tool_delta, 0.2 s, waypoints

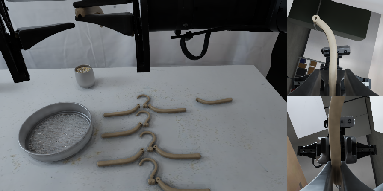R -73 76 261, -100 5 1, 5 97 -23, 11. L -115 82 279, 87 7 48, -5 -97 24, 28. Camera 485, 0 64 77, 100 1 0

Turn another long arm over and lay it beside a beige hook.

R500500500500499500489 L502498510500499500501
